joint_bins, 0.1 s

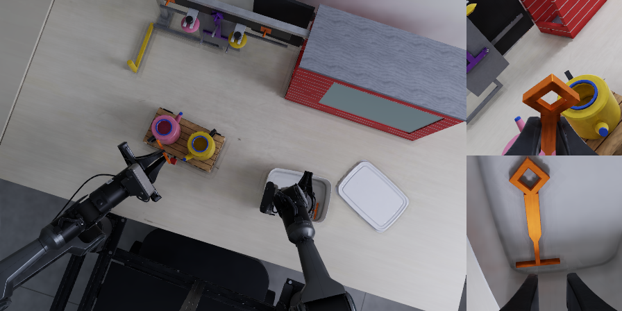R joints 34 97 -54 -20 59 -49, 256 -208 82, 9 -30 -95, 100 7 7, 20. L joints -27 48 -13 11 -9 21, 238 174 203, 82 -44 -36, -57 -66 -49, 11. Camera 180 -35 1232, 12 4 -99, 34 -94 0

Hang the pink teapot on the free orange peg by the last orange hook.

127 129 129 128 126 128 52 128 128 128 128 128 128 0
